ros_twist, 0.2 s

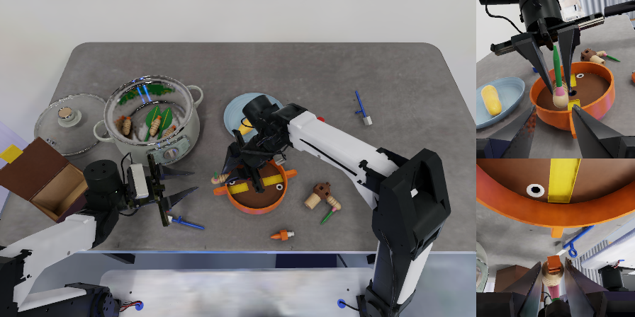R 287 29 110, -20 63 -75, -96 -29 2, 18. L 265 110 133, 32 -93 -18, -93 -26 -26, 32. Camera -3 3 739, 47 0 -88, -2 -100 0

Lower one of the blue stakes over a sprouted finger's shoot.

right_twist: {linear: {x: 0.010, y: -0.100, z: -0.079}, angular: {x: -0.32, y: 0.34, z: -0.11}}
right_gripper: {position: 0.000}
left_twist: {linear: {x: -0.044, y: 0.045, z: -0.024}, angular: {x: 0.38, y: 0.15, z: -0.25}}
left_gripper: {position: 0.034}
